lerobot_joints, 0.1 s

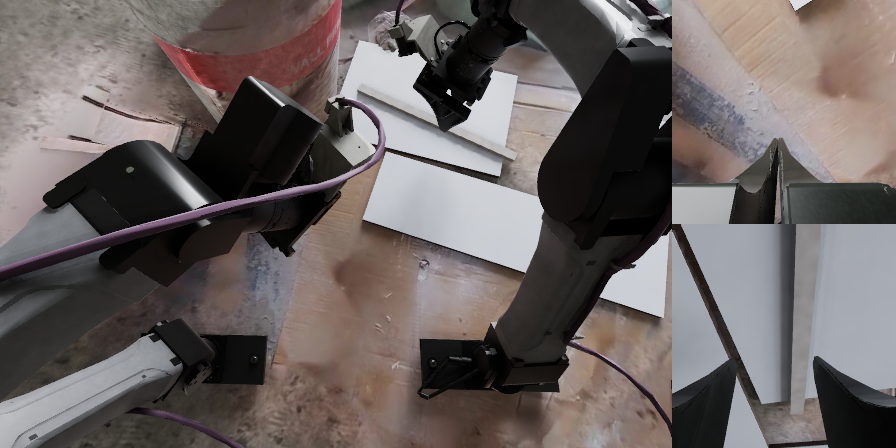R joints 4 125 107 -66 -14 -56, 425 -186 84, 8 24 -97, 88 -47 -5, 58. L joints -41 67 57 -51 4 7, 191 57 161, 33 -37 -87, -75 -66 0, 0. Camera 55 1 591, 30 3 -95, 2 -100 -2
{"right_j1.pos": 4.5, "right_j2.pos": 124.9, "right_j3.pos": 106.9, "right_j4.pos": -66.4, "right_j5.pos": -13.7, "right_j6.pos": -56.3, "right_grip.pos": 67, "left_j1.pos": -40.5, "left_j2.pos": 67.1, "left_j3.pos": 57.1, "left_j4.pos": -50.9, "left_j5.pos": 4.0, "left_j6.pos": 7.1, "left_grip.pos": 0}

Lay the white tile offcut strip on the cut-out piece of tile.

{"right_j1.pos": 4.4, "right_j2.pos": 122.7, "right_j3.pos": 108.3, "right_j4.pos": -66.9, "right_j5.pos": -14.0, "right_j6.pos": -56.3, "right_grip.pos": 67, "left_j1.pos": -40.5, "left_j2.pos": 67.1, "left_j3.pos": 57.1, "left_j4.pos": -50.9, "left_j5.pos": 4.0, "left_j6.pos": 7.1, "left_grip.pos": 0}
